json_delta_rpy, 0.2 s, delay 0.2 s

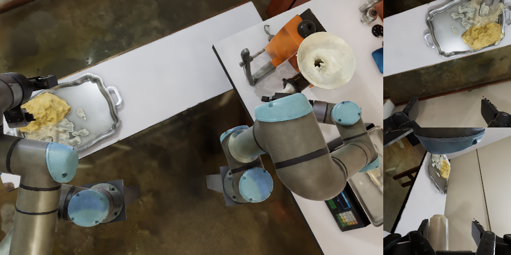R 290 -376 354, 35 86 -38, 41 23 89, 64. L 373 343 610, 45 1 -89, -2 100 0, 87. Camera 62 -4 1407, 16 -8 -98, -13 -99 6

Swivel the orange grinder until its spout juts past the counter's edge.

{"right": {"position": {"x": 8.6, "y": 10.2, "z": 0.5}, "rotation": {"roll": 0.0, "pitch": 0.1, "yaw": -2.4}, "grip": 0.74}}
